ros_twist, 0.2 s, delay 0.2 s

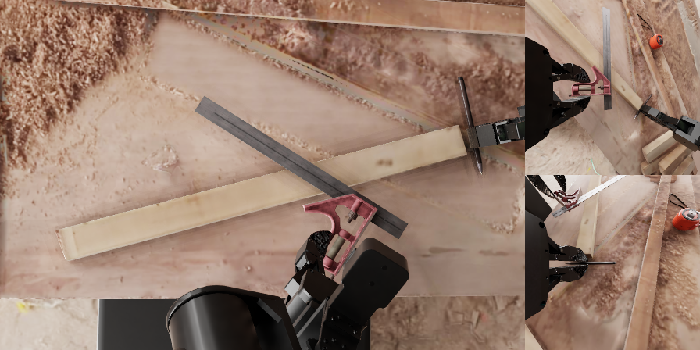R 392 -321 25, -3 34 -94, 25 -91 -34, 7. L 239 -124 61, 44 -25 -86, -52 -85 -2, 34. Camera 297 4 860, 5 -4 -100, 1 -100 4

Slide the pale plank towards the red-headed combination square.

right_twist: {linear: {x: -0.018, y: 0.072, z: 0.000}, angular: {x: 0.00, y: 0.00, z: 0.00}}
right_gripper: {position: 0.000}
left_twist: {linear: {x: 0.000, y: 0.000, z: 0.000}, angular: {x: 0.00, y: 0.00, z: 0.00}}
left_gripper: {position: 0.000}
